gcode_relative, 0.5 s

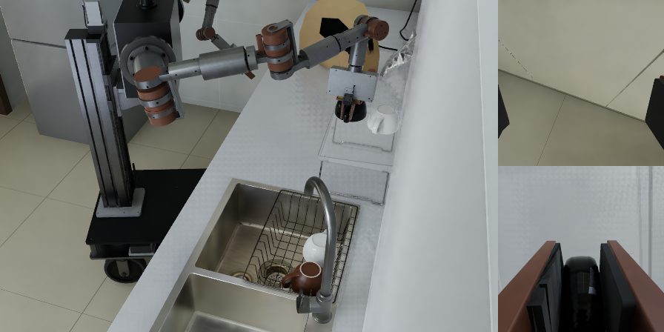R 715 -336 208, -10 -24 -97, -92 40 0, 17. L 446 550 -118, 69 0 -73, 0 -100 0, 72. Base. Head -49 40. Camera 356 -1737 1136, 3 78 -63, 100 -3 0

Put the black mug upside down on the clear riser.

T1 G91 G1 X-0.7 Y-0.6 Z-23.0 A-0.1 B0.1 C0.0 S0.0
